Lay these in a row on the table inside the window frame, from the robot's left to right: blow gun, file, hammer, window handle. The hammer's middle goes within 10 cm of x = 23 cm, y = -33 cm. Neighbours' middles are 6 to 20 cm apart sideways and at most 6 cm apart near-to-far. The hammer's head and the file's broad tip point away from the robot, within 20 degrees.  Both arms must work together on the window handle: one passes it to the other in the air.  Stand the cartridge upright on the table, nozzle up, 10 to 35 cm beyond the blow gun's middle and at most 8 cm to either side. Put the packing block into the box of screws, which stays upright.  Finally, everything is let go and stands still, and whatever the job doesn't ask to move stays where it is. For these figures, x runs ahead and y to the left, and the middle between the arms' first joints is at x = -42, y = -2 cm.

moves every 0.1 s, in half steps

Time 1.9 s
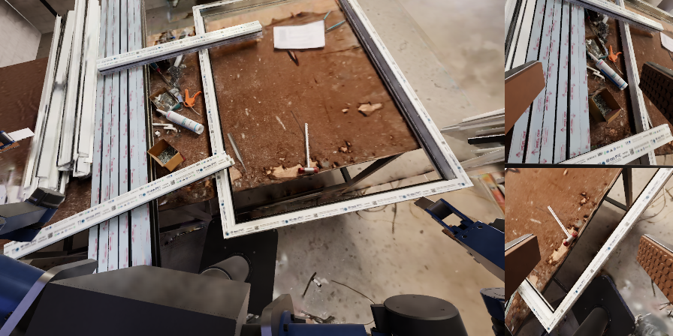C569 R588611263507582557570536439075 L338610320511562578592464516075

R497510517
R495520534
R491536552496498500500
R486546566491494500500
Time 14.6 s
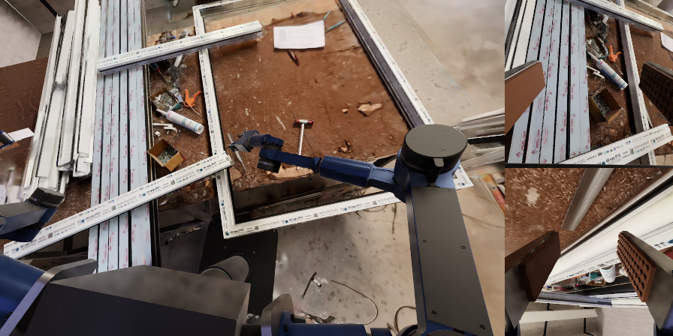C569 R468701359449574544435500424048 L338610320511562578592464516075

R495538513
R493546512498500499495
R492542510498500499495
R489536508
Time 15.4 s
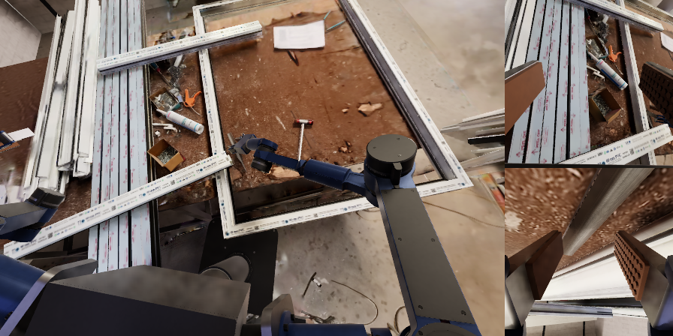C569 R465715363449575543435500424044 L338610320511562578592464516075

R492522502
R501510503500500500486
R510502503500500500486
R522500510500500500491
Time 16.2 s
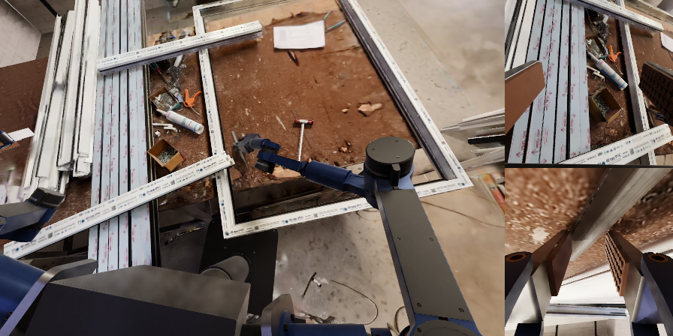C569 R470717367454574548426499432029 L338610320511562578592464516075

R504502500501536498500
R501500498503536499500
R497500498502534501500
R498500499500524500500
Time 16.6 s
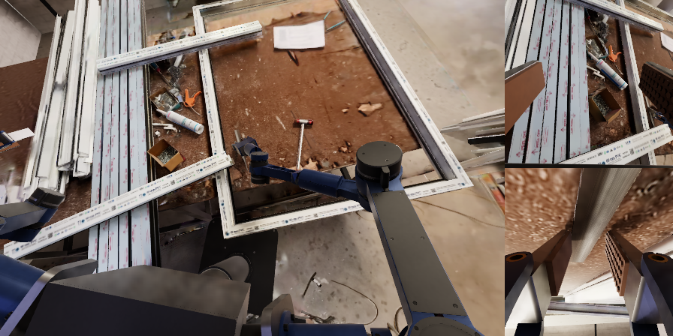C569 R471717367468574559411499454029 L338610320511562578592464516075

R495500497500514500500
R498500499500508500470
R498500499500502500470
R500500500500500500475
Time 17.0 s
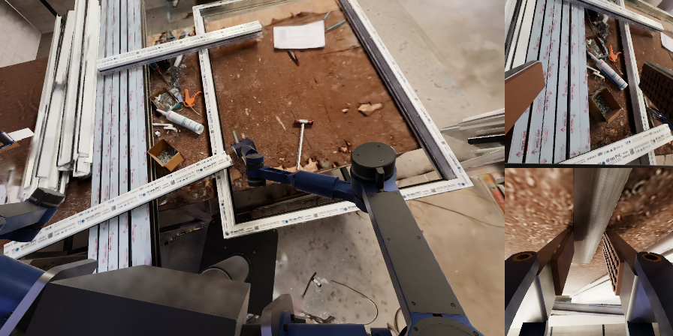C569 R471718367471574560409499458025 L338610320511562578592464516075

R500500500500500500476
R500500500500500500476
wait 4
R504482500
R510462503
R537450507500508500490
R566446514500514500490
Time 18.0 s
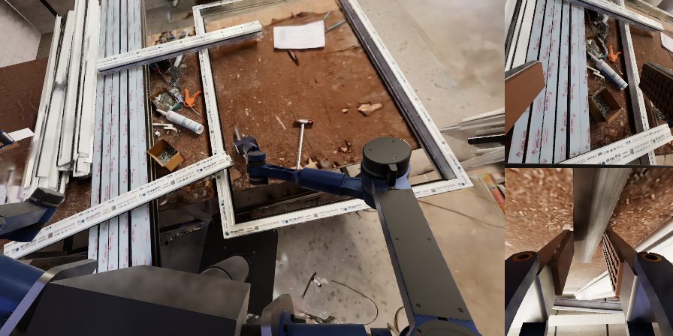C569 R476711367474575561408499462025 L338610320511562578592464516075

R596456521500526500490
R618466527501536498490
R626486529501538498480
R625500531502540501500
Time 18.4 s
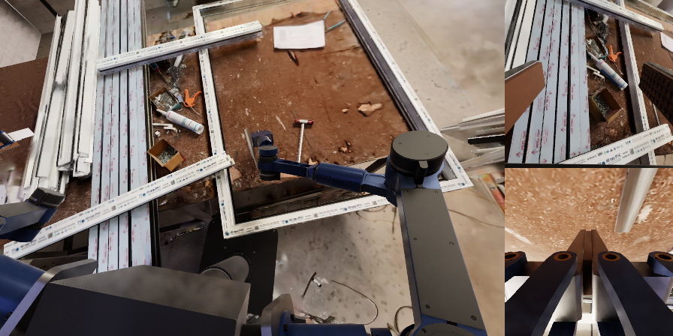C569 R500705373491575566401499487000 L338610320511562578592464516075

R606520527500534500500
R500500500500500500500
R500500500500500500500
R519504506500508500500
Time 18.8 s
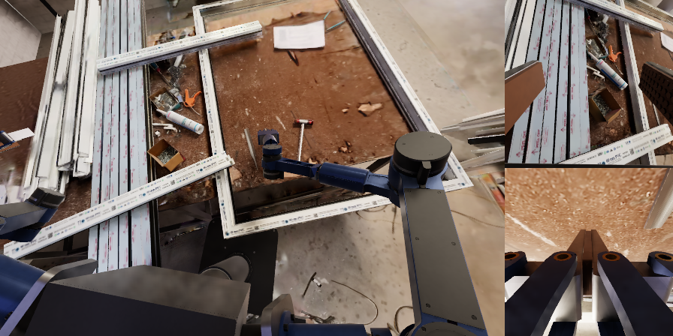C569 R507706375496575567400499496000 L338610320511562578592464516075

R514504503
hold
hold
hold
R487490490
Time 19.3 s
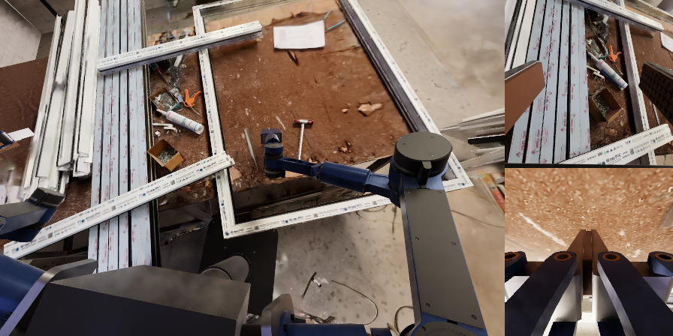C569 R509706375498575567400500498000 L338610320511562578592464516075

R476482482
R457470467491492500514
R445462455483486497512
R429468447472478496538
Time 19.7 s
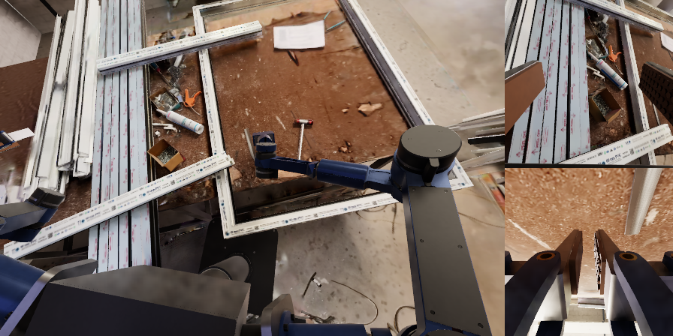C569 R499701366494581558401500490015 L338610320511562578592464516075

R420482437461470496528
R432506453469478499529
R447528473480486498515
R471536486489492499509
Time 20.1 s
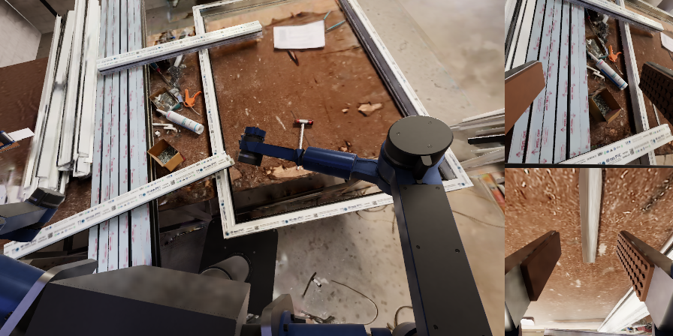C569 R487704358489591539403499475048 L338610320511562578592464516075

R488530500
R499518502
R500504500
hold
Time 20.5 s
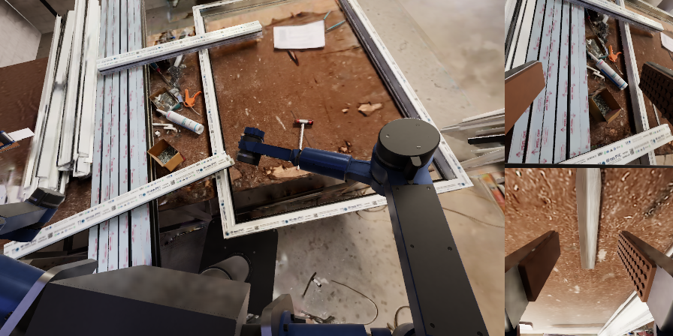C569 R487706358489592539403499475049 L338610320511562578592464516075

hold
R500516504500500500496
R498532508
R499536506
R497534505
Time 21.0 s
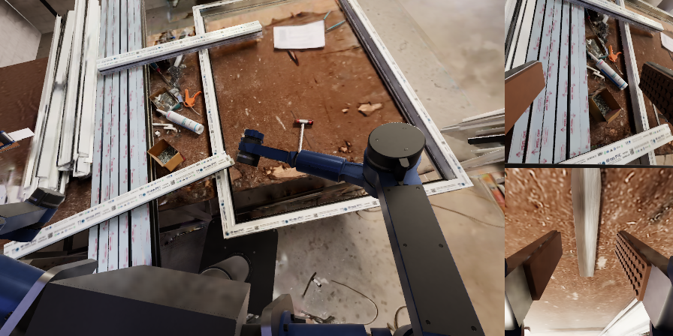C569 R486712360489592539403499475045 L338610320511562578592464516075

R497530505
R498530503
R498526503
R498522503
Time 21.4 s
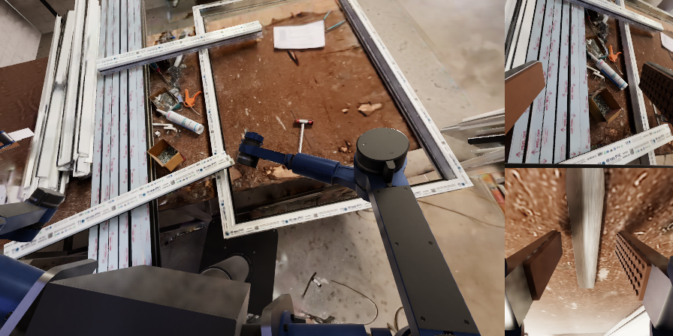C569 R486718361489592539403499475045 L338610320511562578592464516075

R499512502500500500460
R498504499500500500460
R498500499500500500467
R500500500500500500477
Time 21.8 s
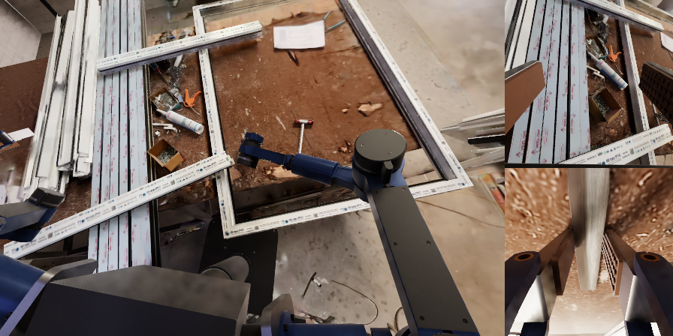C569 R486718361489591539403499475025 L338610320511562578592464516075

R501496498500500500476
R501498498500500500476
hold
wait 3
R503482502
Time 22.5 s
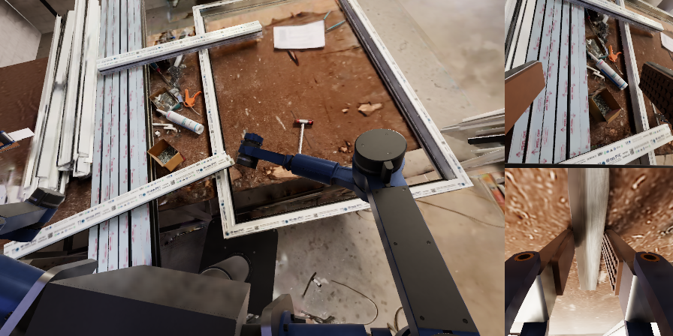C569 R486718360489592538403499474025 L338610320511562578592464516075

R508464502
R532450513500508500490
R555444521500518500490
R586458534501534498490
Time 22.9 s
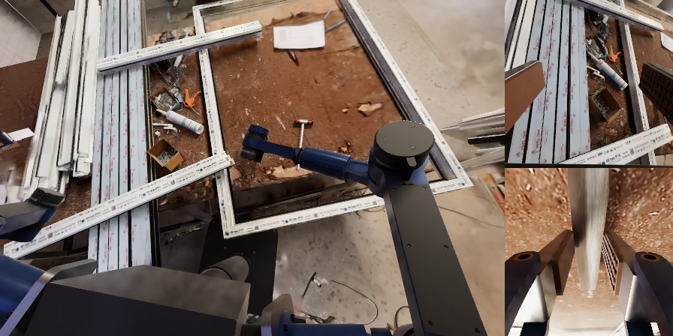C569 R494709363493592539401499485025 L338610320511562578592464516075

R607478539501546498490
R598504529500540500490
R585524520500532500490
R557534509500520500490
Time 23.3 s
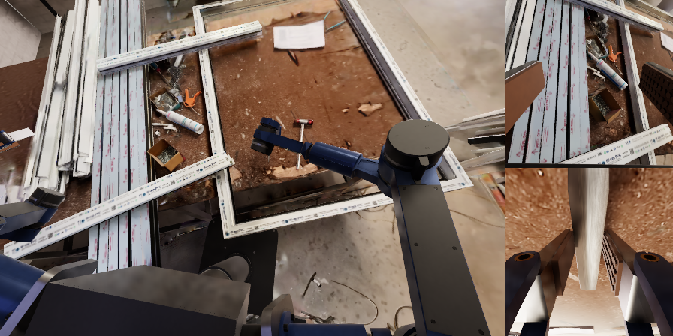C569 R512710368504592539401499512025 L338610320511562578592464516075

R534532505500506500490
R518528501
R511524501
R504522500
